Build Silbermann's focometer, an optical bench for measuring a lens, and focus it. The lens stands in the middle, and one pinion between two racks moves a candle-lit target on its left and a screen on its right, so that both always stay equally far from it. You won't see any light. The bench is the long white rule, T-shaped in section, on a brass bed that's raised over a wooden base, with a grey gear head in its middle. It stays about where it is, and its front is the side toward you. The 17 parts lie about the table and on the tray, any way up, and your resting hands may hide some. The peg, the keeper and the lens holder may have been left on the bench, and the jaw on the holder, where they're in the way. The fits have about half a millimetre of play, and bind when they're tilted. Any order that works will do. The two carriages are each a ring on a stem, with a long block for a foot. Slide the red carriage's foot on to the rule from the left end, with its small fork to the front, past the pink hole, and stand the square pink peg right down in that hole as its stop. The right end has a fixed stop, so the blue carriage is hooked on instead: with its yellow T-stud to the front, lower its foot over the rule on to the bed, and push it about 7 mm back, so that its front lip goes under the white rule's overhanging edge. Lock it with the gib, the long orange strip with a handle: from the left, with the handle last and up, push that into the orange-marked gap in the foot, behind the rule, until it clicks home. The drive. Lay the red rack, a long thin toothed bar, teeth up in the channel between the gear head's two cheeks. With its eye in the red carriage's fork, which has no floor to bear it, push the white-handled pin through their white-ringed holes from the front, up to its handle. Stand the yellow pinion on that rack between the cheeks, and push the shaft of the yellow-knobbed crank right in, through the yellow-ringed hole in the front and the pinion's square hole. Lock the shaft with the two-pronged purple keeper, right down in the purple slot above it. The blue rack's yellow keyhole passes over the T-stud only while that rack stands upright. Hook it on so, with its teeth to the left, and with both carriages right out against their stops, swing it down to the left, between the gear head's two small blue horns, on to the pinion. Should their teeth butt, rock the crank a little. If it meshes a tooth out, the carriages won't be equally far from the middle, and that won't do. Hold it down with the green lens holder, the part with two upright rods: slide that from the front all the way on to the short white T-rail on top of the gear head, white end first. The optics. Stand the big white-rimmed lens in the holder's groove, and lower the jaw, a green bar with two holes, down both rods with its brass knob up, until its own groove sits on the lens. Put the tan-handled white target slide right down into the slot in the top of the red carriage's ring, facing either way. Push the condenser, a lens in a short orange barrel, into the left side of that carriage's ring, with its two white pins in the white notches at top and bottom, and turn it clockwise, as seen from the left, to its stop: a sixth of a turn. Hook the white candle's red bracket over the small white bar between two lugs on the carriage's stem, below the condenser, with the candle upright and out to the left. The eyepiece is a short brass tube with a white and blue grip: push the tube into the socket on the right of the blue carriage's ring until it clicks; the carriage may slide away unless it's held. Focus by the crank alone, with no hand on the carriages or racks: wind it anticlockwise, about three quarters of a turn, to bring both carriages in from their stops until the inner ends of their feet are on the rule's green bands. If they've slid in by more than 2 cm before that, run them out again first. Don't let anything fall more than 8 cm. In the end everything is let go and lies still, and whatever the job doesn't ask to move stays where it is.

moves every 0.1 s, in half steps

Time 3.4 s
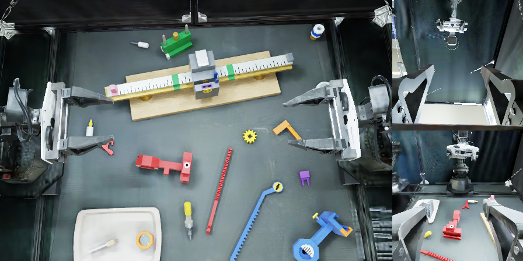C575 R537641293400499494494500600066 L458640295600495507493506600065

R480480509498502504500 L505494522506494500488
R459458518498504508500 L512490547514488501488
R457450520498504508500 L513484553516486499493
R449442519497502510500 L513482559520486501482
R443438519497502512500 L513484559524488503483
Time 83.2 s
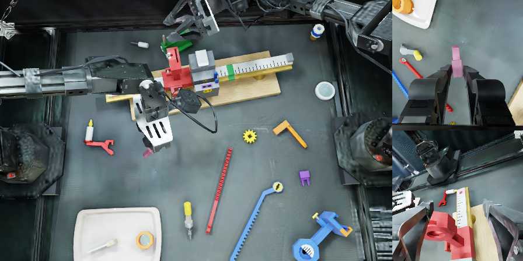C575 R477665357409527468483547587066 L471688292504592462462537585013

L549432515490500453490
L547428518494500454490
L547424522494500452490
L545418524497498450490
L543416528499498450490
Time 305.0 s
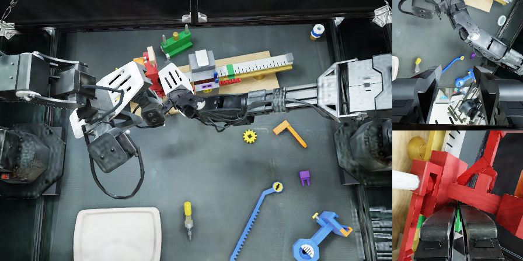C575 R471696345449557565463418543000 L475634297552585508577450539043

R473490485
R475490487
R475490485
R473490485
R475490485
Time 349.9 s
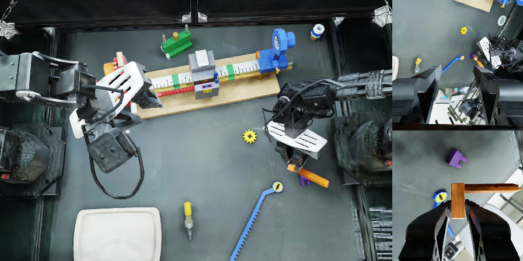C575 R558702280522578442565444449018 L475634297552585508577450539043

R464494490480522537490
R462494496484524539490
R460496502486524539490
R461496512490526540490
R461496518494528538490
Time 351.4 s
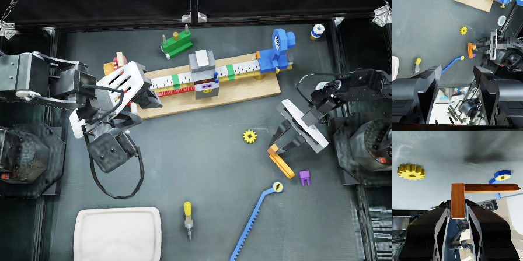C575 R546706295444570455560497420018 L475634297552585508577450539043

R497514524504514504490
R497516518502512502490
R497516516502510500490
R497518516502508500490
R497518514502508502490
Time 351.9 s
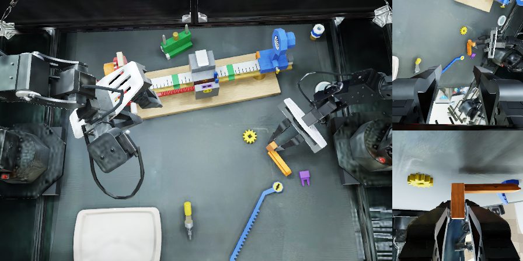C575 R546709297441570460557501418018 L475634297552585508577450539043

R499512512500508500490
R497512510498508500490
R497512510
R495508510
R498504508
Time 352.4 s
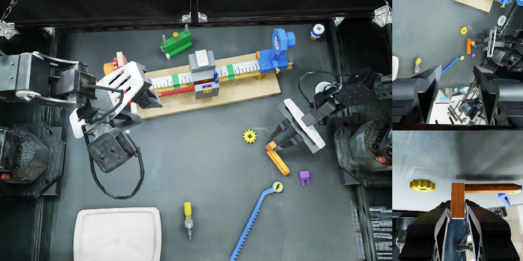C575 R546711298440569461555501417018 L475634297552585508577450539043

R498502506
R498502506
R498502506
R498502506
R498500506
R498500506
R498500506
R498500506
R498500504
R498500504
R500506502
R500510498
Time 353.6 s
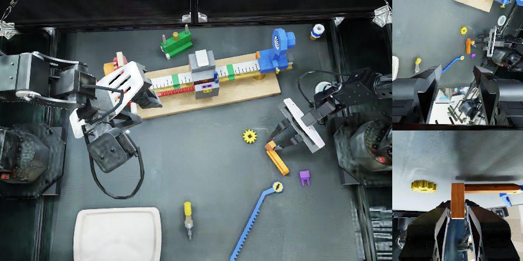C575 R545712298439569461554501416018 L475634297552585508577450539043

R500514498
R502516498500502498490
R502514500
R502514498502502498490
R502512496
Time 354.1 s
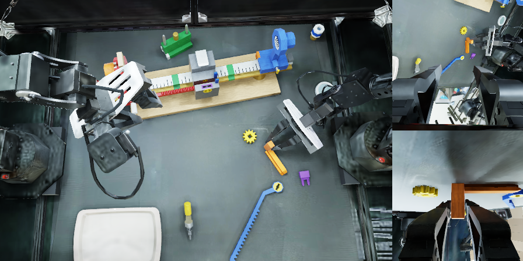C575 R545713298438569462552501415018 L475634297552585508577450539043

R500500500500500500490
R500500500
hold
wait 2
R500504500
R500506500
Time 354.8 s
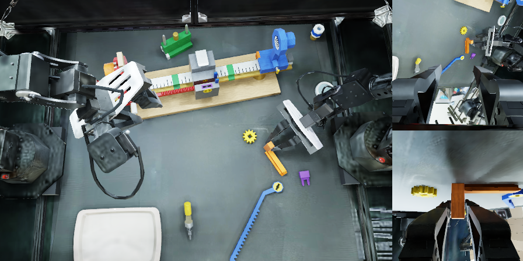C575 R545713298438569462552500415018 L475634297552585508577450539043

R502506500
R500504502
R502506500
R500504502
R502506502
R502504502
R500504502
R500504502
R502504502
R502504502
R500504502502502500517
R502504502502502500517
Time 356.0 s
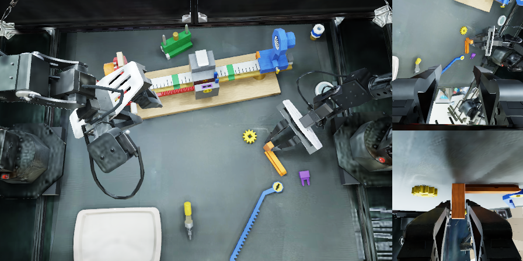C575 R545714298437569463552501415026 L475634297552585508577450539043

R502504500500500498514
R502504498
R504504496
hold
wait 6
R488486491500500502500
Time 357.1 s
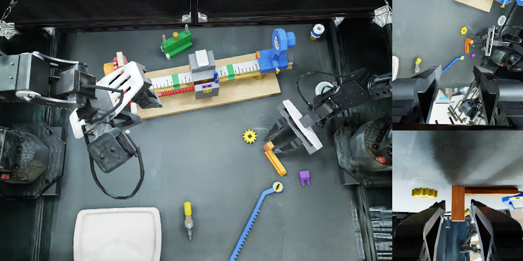C575 R545714298438569462552500415033 L475634297552585508577450539043

R477474481
R469464470
R464458466504496504500
R462458468506490506500
R463460470508484506500
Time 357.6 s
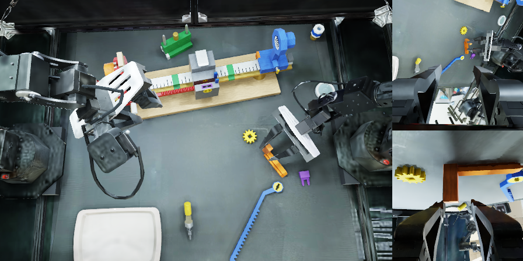C575 R540708291439569461554499416033 L475634297552585508577450539043

R469468472510474508500
R475474473511468511500
R479476475511462511500
R483478475511458511500
R485480477511456511500
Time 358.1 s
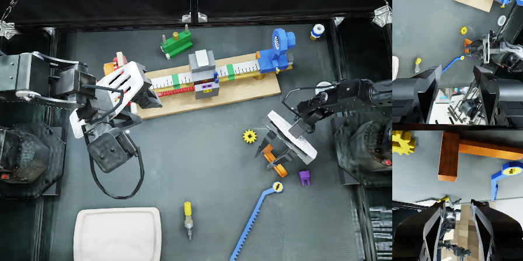C575 R537704285447570451573507432033 L475634297552585508577450539043

R489482477514456509500
R493484482516456509500
R495486484516454509500
R497488490516456509500
R498488492516456507500
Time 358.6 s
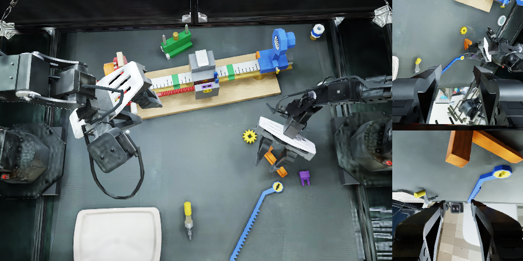C575 R538703281462573443590515460033 L475634297552585508577450539043

R500490498518456507500
R500490502518456507500
R502494506518456505500
R501494510520456503500
R501494516520456503500
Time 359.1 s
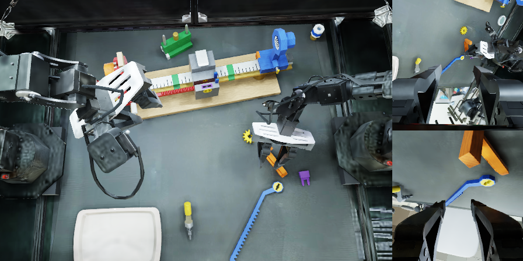C575 R541703282481580443598517492033 L475634297552585508577450539043

R501492520522458503500
R501494528522458501500
R500494532524458501500
R498492538524460501500
R498492542526460499500
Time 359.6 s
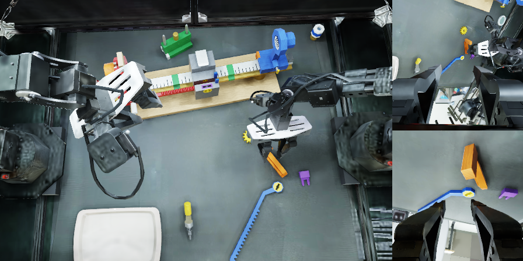C575 R545703288500589454596513524033 L475634297552585508577450539043

R496490546526462499500
R494488544524466499500
R490488536520474501500
R488488531516480503500
R487488525514482503500
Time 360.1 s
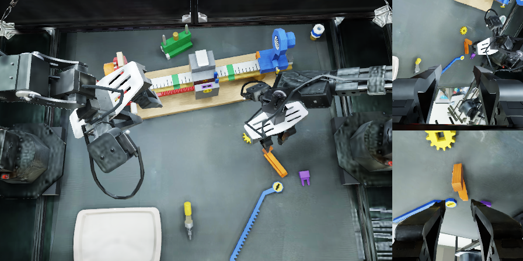C575 R546703295512594468590504543033 L475634297552585508577450539043

R485488523512486503500
R485488521510486503500
R485488517510488505500
R485488517510490505500
R485488517510488505500
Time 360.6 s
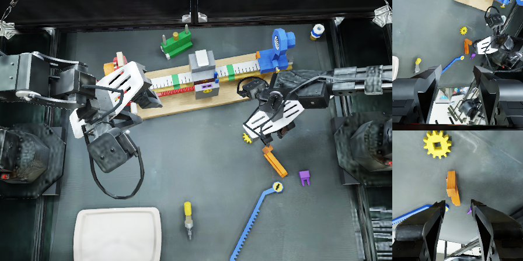C575 R547702299516595475586499550033 L475634297552585508577450539043

R483488515508492504500
R484488509504494506500
R484490503502496506500
R484490503502498506500
R484490505502498506500
R484490503502498506500
R484490503502498506500
R484488503502498506500
R484488503502498506500
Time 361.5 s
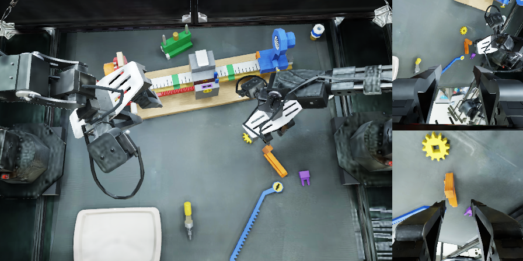C575 R547702300517596477585497552033 L475634297552585508577450539043

R484490503502498508500
R484490505502498508500
R486490503502498506500
R486490503502498506500
R486490503502498506500
R486490503502498506500
R486490503502498506500
R486490503502498506500
R486490503502498506500
R486490503502498506500
R486490503502498506500
R484494499502496506500
R486500497502494506500
R484504493500492506500
R484506493500492506500
R488504493500494506500
